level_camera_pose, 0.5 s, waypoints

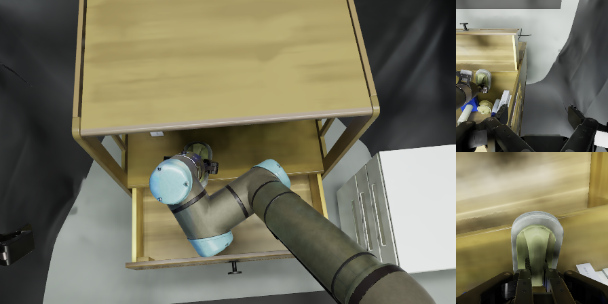R -83 935 318, 5 90 44, -99 -1 12, 16. L -349 596 87, -3 89 46, -100 0 -7, 87. Camera 1170, 0 94 34, 100 0 0
R479734330505590544401499512016 L413649272497589546400500493087

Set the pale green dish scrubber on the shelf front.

R478741338505590544401499512000
